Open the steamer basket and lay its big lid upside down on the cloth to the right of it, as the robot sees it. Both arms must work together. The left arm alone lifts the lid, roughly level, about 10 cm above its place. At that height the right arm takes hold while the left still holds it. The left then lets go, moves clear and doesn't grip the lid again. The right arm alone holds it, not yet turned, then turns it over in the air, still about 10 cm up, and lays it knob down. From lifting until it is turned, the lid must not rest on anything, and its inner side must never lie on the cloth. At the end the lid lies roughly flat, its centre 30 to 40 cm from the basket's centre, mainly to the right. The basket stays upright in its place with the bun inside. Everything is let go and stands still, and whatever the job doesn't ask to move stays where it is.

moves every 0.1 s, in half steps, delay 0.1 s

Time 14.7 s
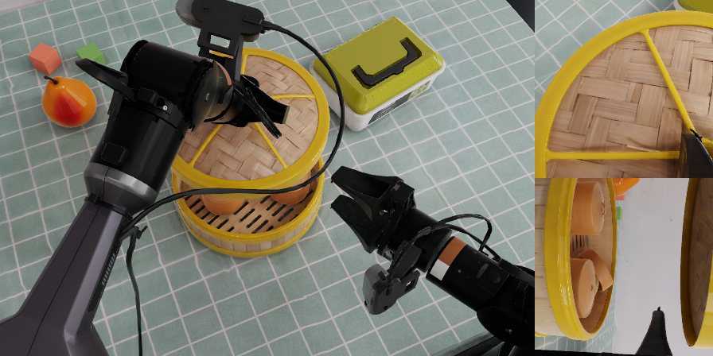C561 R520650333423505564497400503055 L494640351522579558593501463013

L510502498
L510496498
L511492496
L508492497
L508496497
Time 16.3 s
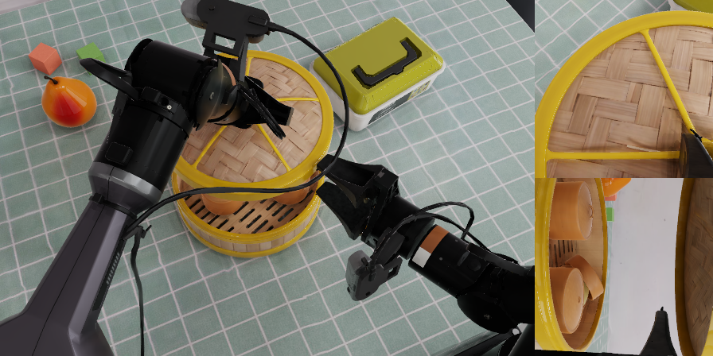C561 R516649338423501564500400502050 L495641350522579557593501462013

R483488514508500508500
R484490511506500507500
R487490510507500505500
R487490510507500505494
R486492512507500505494
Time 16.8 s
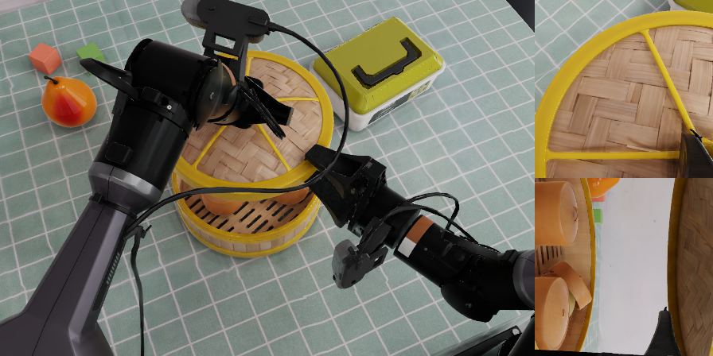C561 R512648341423497564504400499045 L495641350522579557593501462013

R491492507507500505500
R494492504505500504500
R497492501
R498494499504500502460
R500494500504500502460
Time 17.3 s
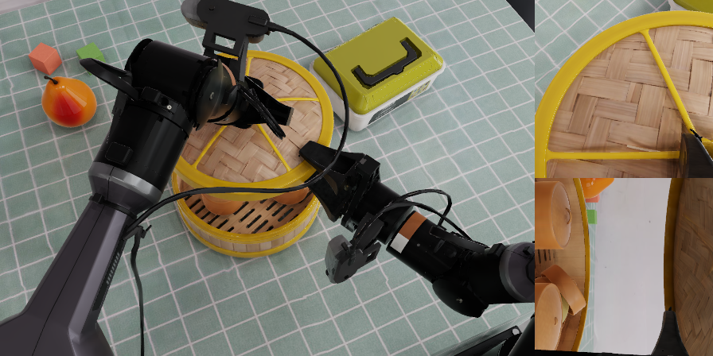C561 R511648342423494564505400498035 L495641350522579557592501462013

R501498498502500501472
R503506499499500497483 L503496499
R501510498500500496483 L503496499
R501510498500500496484 L504496500
R501508498 L504496500
R501508498 L503496499
R500508500 L503496499
R500508500 L503496499
R501508498 L503496499
R500506500 L503498499
R500506500 L504498500
R500506500 L503498499
R500506500 L503498499
R500506500 L503498499
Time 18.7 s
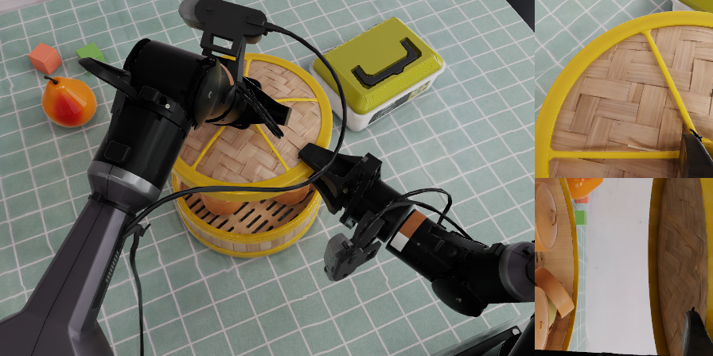C561 R511646342423491563508400496017 L494641350522580556593500463013

R500506500
R500504500 L503498499
R500504500 L503498499
L503496499
L503496499
L503498499
R502502501 L503498499501502498540
R502498501 L503498499501502498540
R500490500498500504485 L494484489503498497539
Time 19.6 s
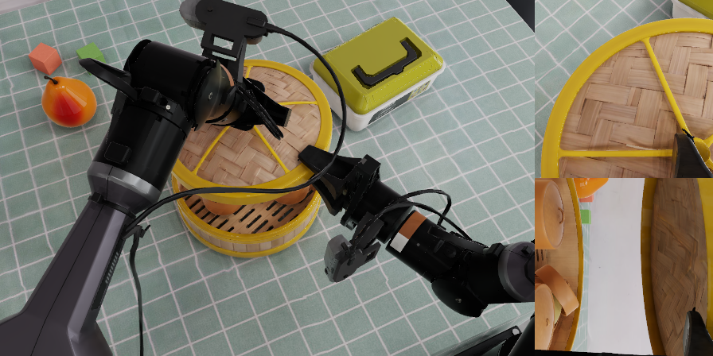C561 R511649342423496564503400497016 L495640350523579557592502461030

R497456501504500515485 L476486481502490496519
R497442501507500518485 L452482470502486496505
R497436503509500519490 L441474466504484495500
R497432503510500522490 L433470464508484497500
R494432504512500523490 L425468467508482497500
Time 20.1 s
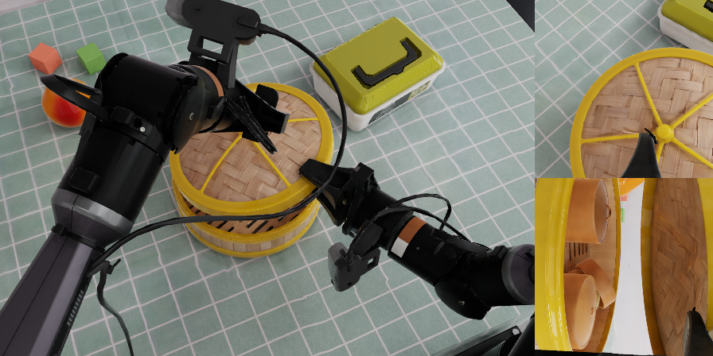C561 R512654341423505564495400502016 L493631343525574562592501461059

R493430506512500523490 L420470468508482497500
R493430506514500523490 L418474469506482496500
R494430504514500523490 L418476467506482496500
R496430505513500525490 L418476467506480496500
R496430505511500524490 L421476466506482496500
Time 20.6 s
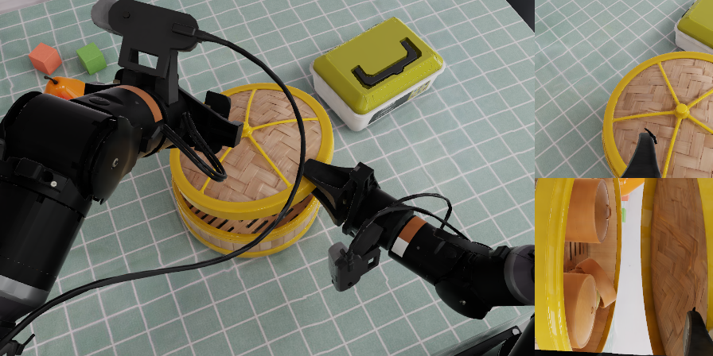C561 R511653341423504564496400501016 L480618333523566572595502468059

R496438505510500522490 L422476468505482498500
R497456503507500514490 L428482471505484498500
R498476499503500508490 L436488477503484499500
R500492500 L444496484501486498500
R500498500 L454506491498488499500
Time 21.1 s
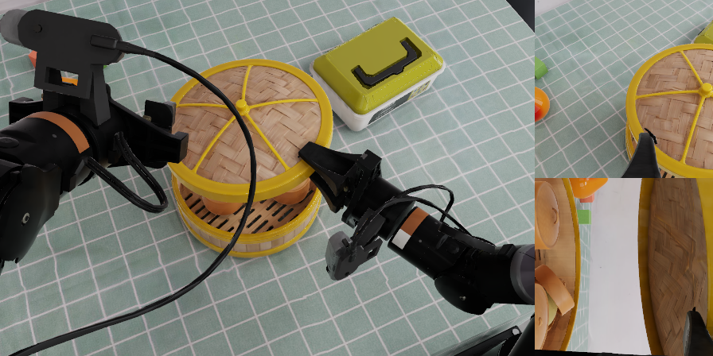C561 R511645342423494564505400497016 L471609325520559578597502474059

L457510494498490499500
L462512497498490499500
L466514498496490498500
L470514500496490498500
L471516501494490498500
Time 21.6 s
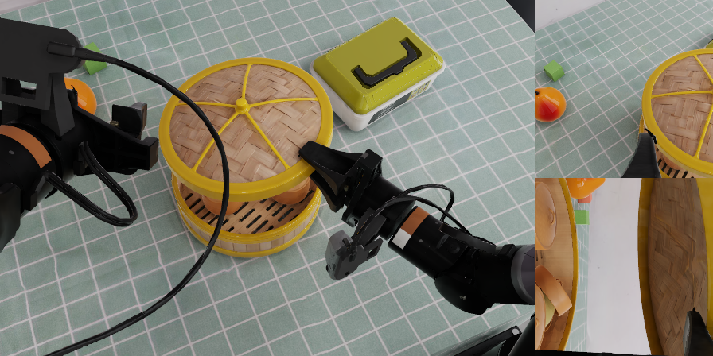C561 R511644342423494564506400497016 L466607323518557581597502477059

L471516501494492498500
R500502500 L470516500494492498500
L473520501494492498500
L479522504494492499500
L483524508492492499500
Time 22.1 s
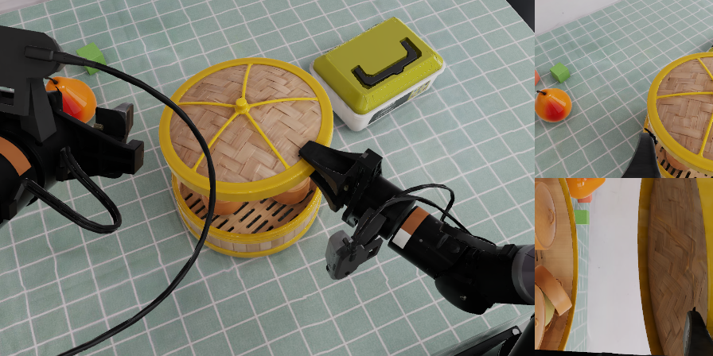C561 R511644342423494564505400497016 L464605321517555582598502478059

L483526510492492499500
L485526509492494499500
L485526509492494499500
L487524510494494499500
L491522507494496499500
L496516505
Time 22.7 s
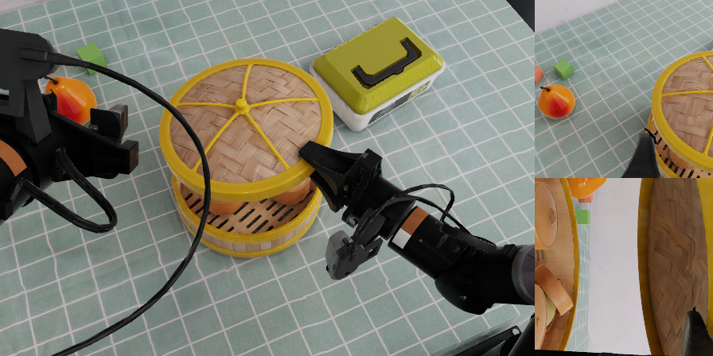C561 R511644342423494564505400497016 L462606322515556581598502480059

L498508504
hold
hold
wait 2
R514494508503508499490
R528490516503514499490
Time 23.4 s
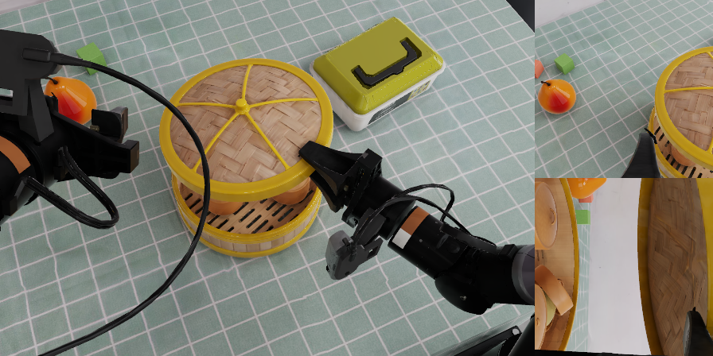C561 R511644342423494564505400497016 L462608322515557581598502481059

R554488526503526497490
R572488531504534495490
R569494528503532493490
R577504524493534497490
R584510521486536503490
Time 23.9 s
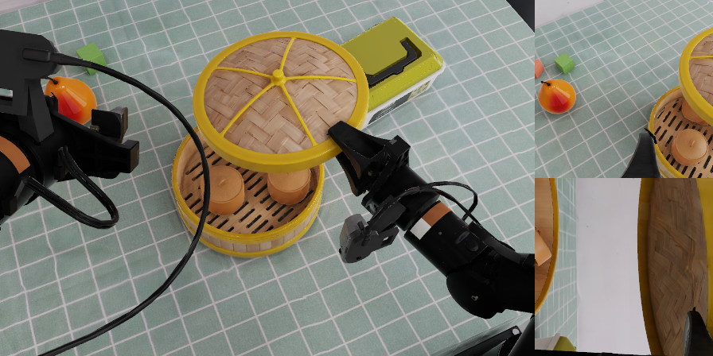C561 R521639347435491576506400493016 L462608322515557581598502481059

R572514516485530504490
R567518512480526511490
R561520505475522518490
R541520500467514540490
R522518499459506559490
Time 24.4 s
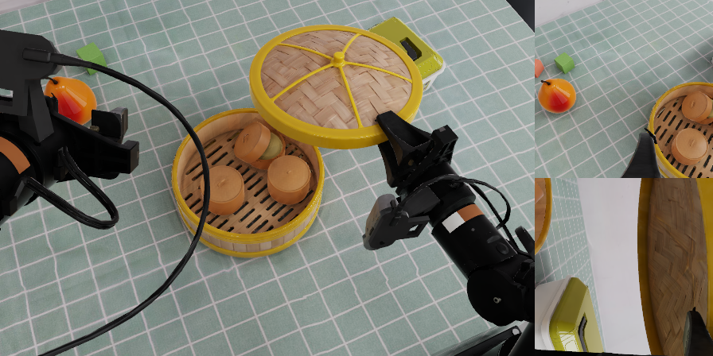C561 R536640350453495588517401504016 L462608322515558580598502481059

R507516499450502585490
R502512496446500601490
R501510498442500610490
R501506498440500614490
R499506497439500615490
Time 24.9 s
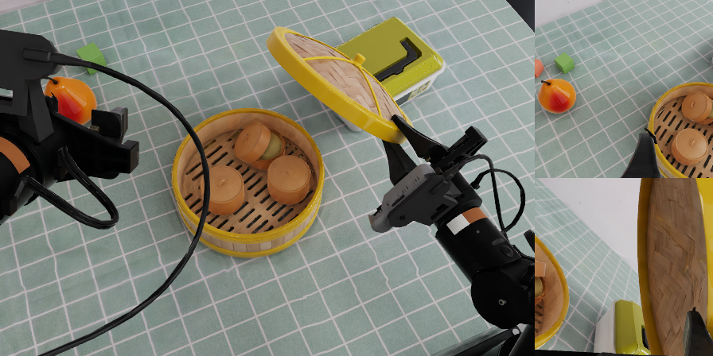C561 R539644350459500591576445534016 L462608322515557580598502481059

R496504498442500614490
R496500498442500614490
R496498498444500613490
R496496500444500613490
R496498500444500613490
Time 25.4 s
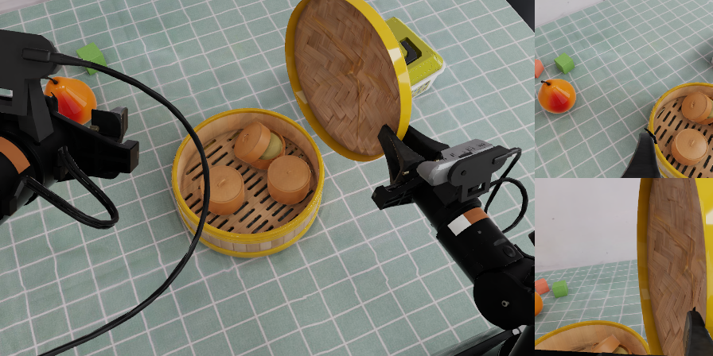C561 R538647350460506592589527537016 L462608322515557580598502481059

R497498501444502613490
R498498499444502613490
R500494500451502603490
R499492502455502594490
R518490508466510573490
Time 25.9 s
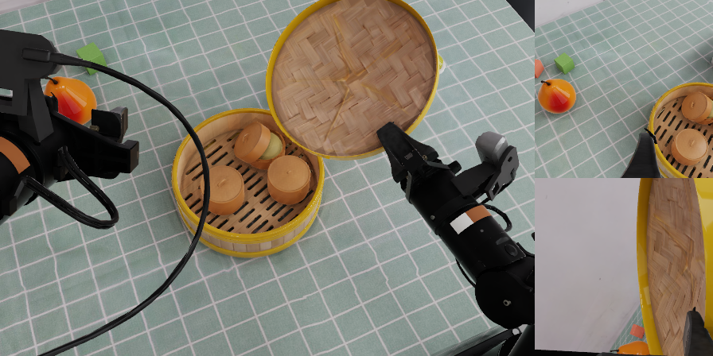C561 R536648348457512590540591507016 L462608322515557580598502481059

R538490512475516552490
R562494518479528532490
R579502519480538520490
R583510519481544509490
R585516515482546501490
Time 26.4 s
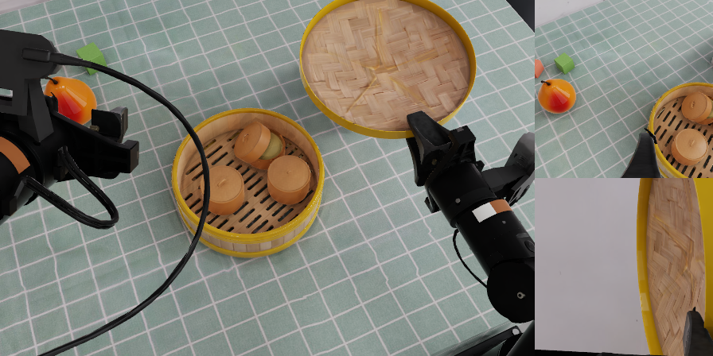C561 R545646351469515594504599486016 L462608322515557580598502481059

R578520510485544495490
R576520507485544494490
R572526505484544491490
R569532502484544491490
R564542499482542492490
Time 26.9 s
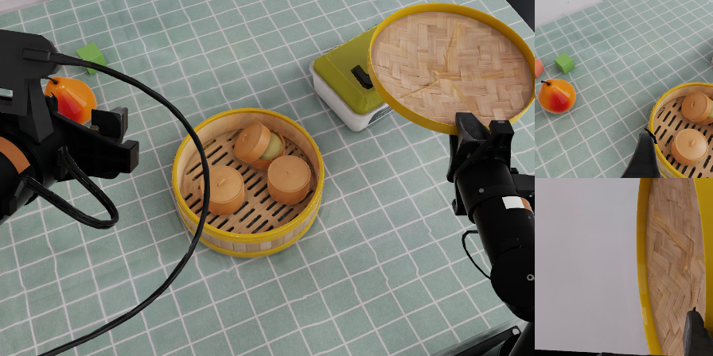C561 R561649352499526597494596474016 L462608322515557580598502481059

R559552499480540491490
R554564497479538493490
R551572498477538497490
R536554498485526495490
R531558498486522496490
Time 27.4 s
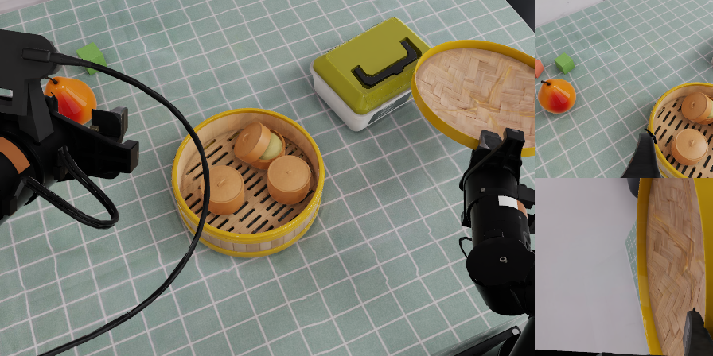C561 R571660352524539589485592464016 L462608322515557580598502481059

R527562499487518494490
R528566497487516494490
R524550495490510493490
R517542496492506492490
R512540498492502492490
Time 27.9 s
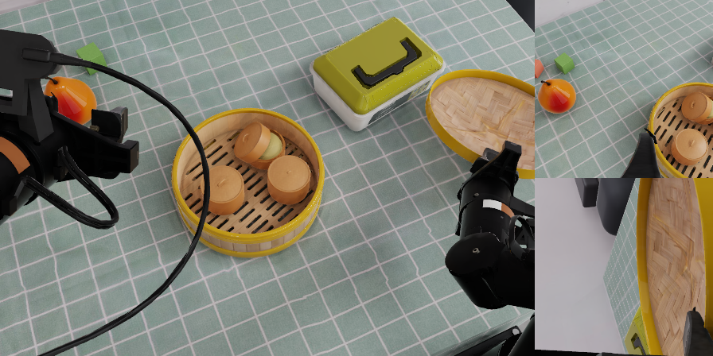C561 R576671351534546582477588460016 L462608322515557580598502481059

R510540498492500492490
R510536498492498492490
R510534498491498492490
R508528497492496492490
R508528497493496491490
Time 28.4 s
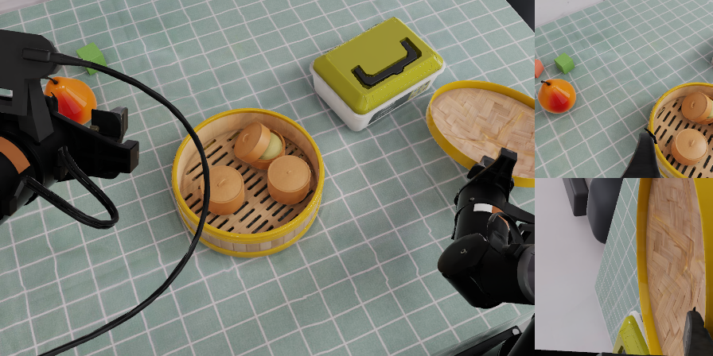C561 R576676352536548580475587458016 L462608322515557580598502481059

R508528497493496491490
R508530497493496491490
R508524497493496491490
R509520495493496491490
R507516494493496491490
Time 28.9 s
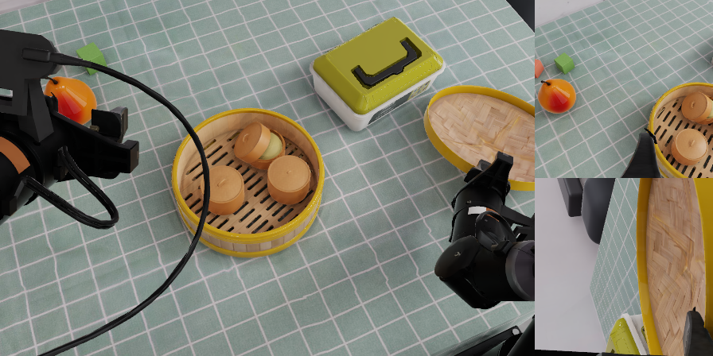C561 R576679352535549580475587458016 L462608322515557580598502481059

R508514492493496491490
R507514494493496491490
R507514494493496491490
R507510494495496491490
R505506498496498494490
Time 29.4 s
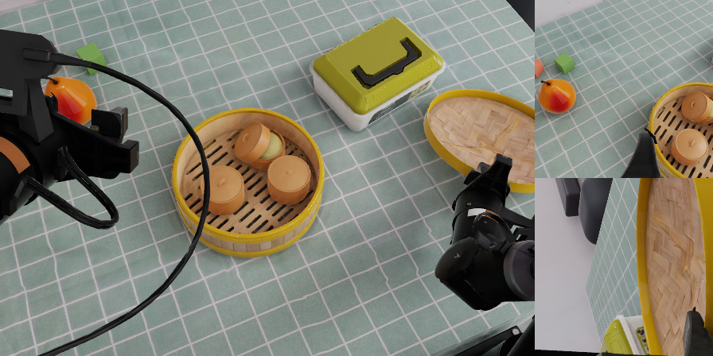C561 R577680351536549579477587456016 L462608322515557580598502481059

R503502499
hold
hold
hold
R501502498500502500540
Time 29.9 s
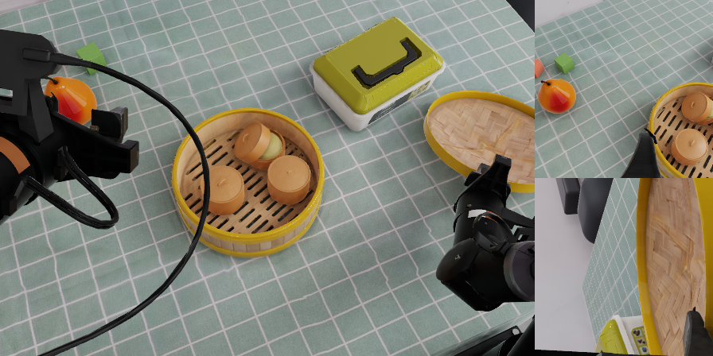C561 R577680351536549579480587455016 L462608322515557580598502481059

R501502498500502500540
R491494492500494500540
R481488483502486501526
R470480474502476501512
R467480470502474501500
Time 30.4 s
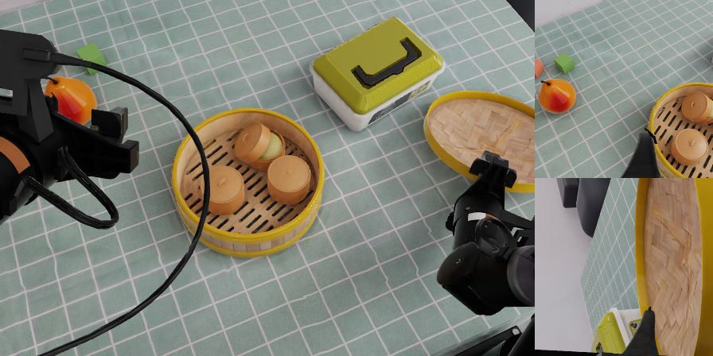C561 R575680350532549581482587454067 L462608322515557580598502481059

R469480471500474500500
R474484475500480500500
R480488480501484498500
R485490485503486499500
R488490488503488499500
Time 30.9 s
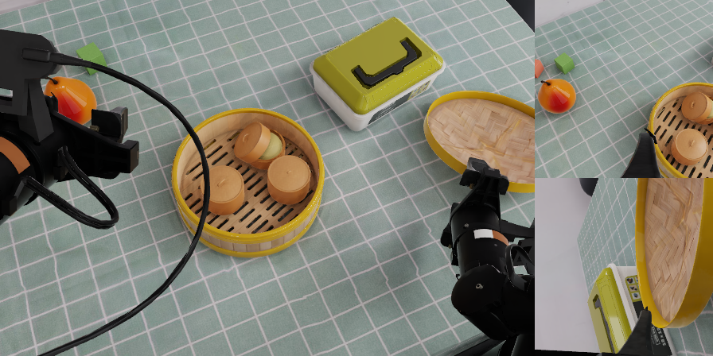C561 R569677345519549585490587452069 L462608322515557580598502481059

R487490490502490501500
R487490490502490501500
R487490490502490501500
R492492492502492501500
R498494495
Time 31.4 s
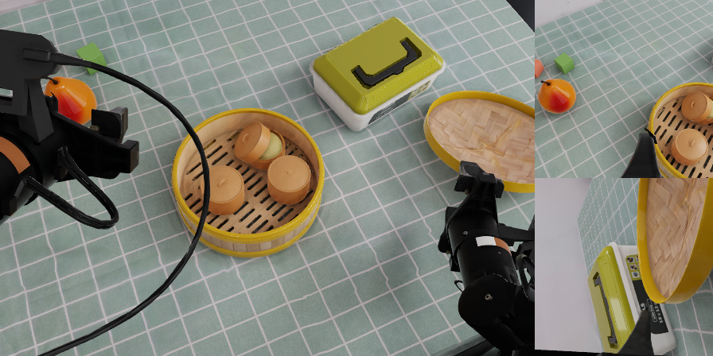C561 R566675343513549586494587451069 L462608322515557580598502481059

R501496498
hold
hold
hold
hold
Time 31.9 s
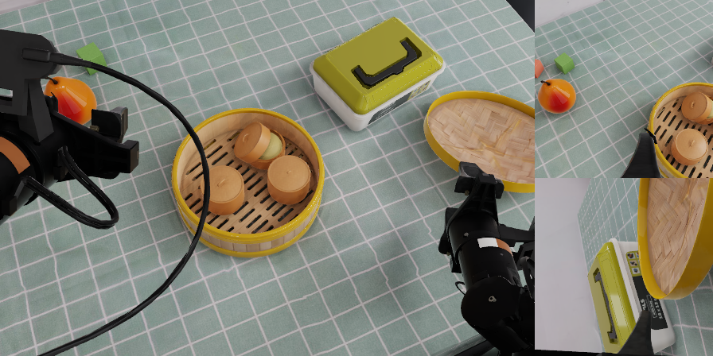C561 R566675342511549586494587451069 L462608322515557580598502481059

hold
hold
hold
hold
hold
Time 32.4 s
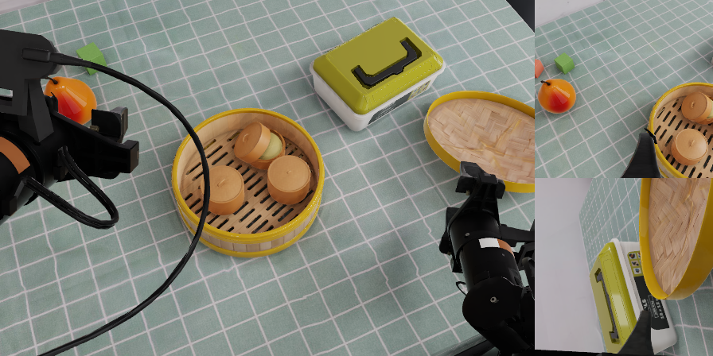C561 R566675342511549587494587452069 L462608322515557580598502481059

hold
hold
hold
hold
hold
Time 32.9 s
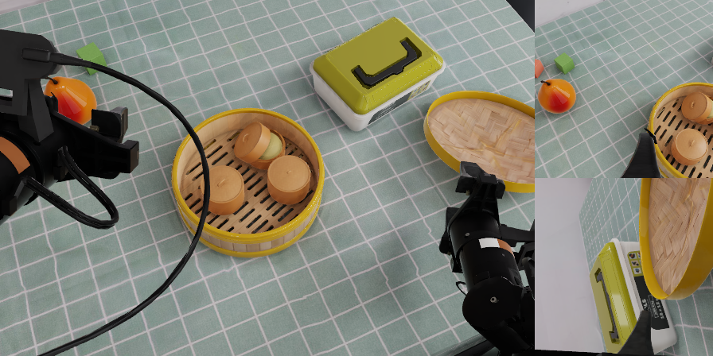C561 R566675342511549587494587452069 L462608322515557580598502481059

hold
hold
hold
hold
hold
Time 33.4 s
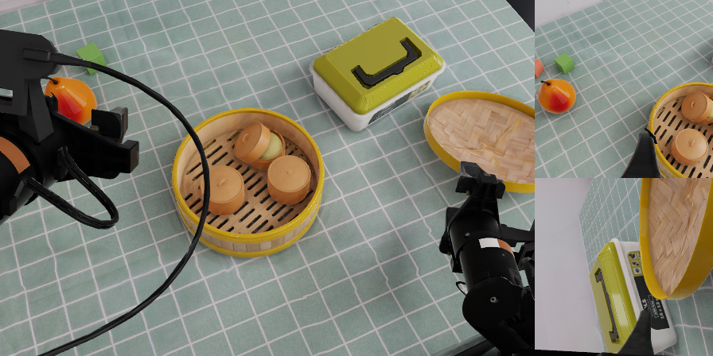C561 R566675342511549587494587452069 L462608322515557580598502481059

done
